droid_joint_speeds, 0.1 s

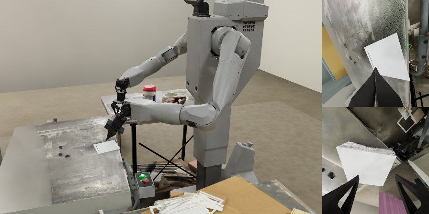R joints -4 -63 29 95 46 16 71, 452 -486 64, 4 -15 -99, 79 62 -6, 90. L joints 37 32 -60 -90 -42 25 53, 648 53 123, 51 -19 -84, -78 31 -54, 0. Torso joints -240. Base. Camera 944 1770 932, -31 -89 -34, -94 33 0

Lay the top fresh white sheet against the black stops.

[0.00, 0.00, 0.00, 0.00, 0.00, 0.00, 0.00, 0.01, -0.01, 0.00, 0.00, 0.00, 0.00, 0.01, 0.00, 1.00, 0.000, 0.000, 0.000, 0.00]
